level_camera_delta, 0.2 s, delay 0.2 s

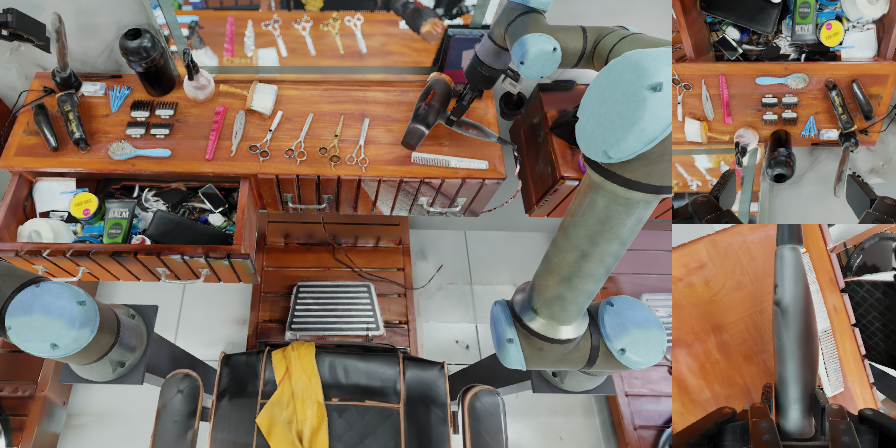R 304 839 700, -27 95 -16, -42 -26 -87, 35. L -487 502 552, 2 88 48, -100 0 3, 88. Camera 925, 2 90 44, 100 -2 0

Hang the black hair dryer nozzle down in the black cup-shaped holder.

R510498502502503497465
